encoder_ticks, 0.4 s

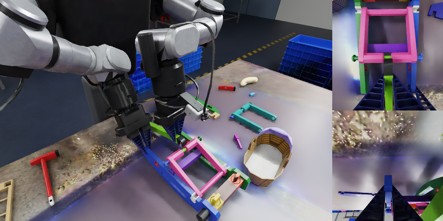R joints -94 -44 110 -131 -32 75 -144, 342 -87 57, 46 2 -89, -4 100 1, 14. L joints -82 26 -63 -88 62 92 9, 405 -17 118, 26 1 -97, 4 -100 0, 16. Camera 720 -321 550, -61 51 -60, 64 77 0
975,1552,3302,560,1681,2896,413,14,1112,2341,1328,1047,2754,3099,2152,16

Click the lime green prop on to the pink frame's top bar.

975,1552,3302,560,1681,2896,413,0,1113,2350,1310,1042,2755,3073,2150,0
